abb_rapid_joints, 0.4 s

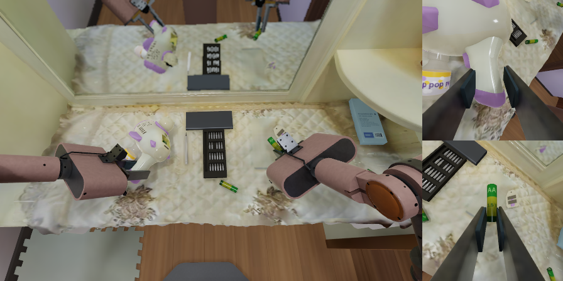R joints 119 -83 -110 -97 11 89 -13, 512 -213 95, 54 10 -83, 51 -83 23, 13. L joints -100 -90 119 -107 -27 84 6, 481 129 78, 23 -57 -79, -69 -67 28, 33. Camera 310 -45 591, 43 0 -90, -2 -100 -1
T_ROB_R: MoveAbsJ [119.2,-82.6,-110.4,-97.3,11.1,89.0,-12.5], vmax, fine, tool0;
T_ROB_R: g_MoveTo 12.6;
T_ROB_L: MoveAbsJ [-99.5,-90.0,118.9,-107.0,-27.2,83.7,5.8], vmax, fine, tool0;
T_ROB_L: g_MoveTo 33.4;

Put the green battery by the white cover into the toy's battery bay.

T_ROB_R: MoveAbsJ [128.4,-78.5,-121.7,-93.5,25.9,80.8,-42.8], vmax, fine, tool0;
T_ROB_R: g_MoveTo 0.0;
T_ROB_L: g_MoveTo 22.4;
